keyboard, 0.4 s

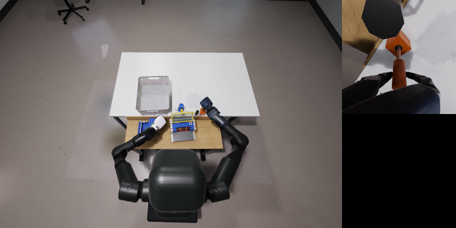R 291 992 499, 28 94 20, -58 0 81, 21, tips -17 97 165, -18 137 178, -22 93 113, -40 97 114, -58 100 109. L -83 1074 392, -26 83 49, 83 -7 55, 36, tips -11 106 156, -12 166 164, 3 107 105, 22 112 108, 41 115 108. Camera 1116, 1 92 40, 100 -1 0

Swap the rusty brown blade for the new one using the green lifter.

R> a1 r1 x21 L> d1 f3 w1 i2 e2 j4 z5
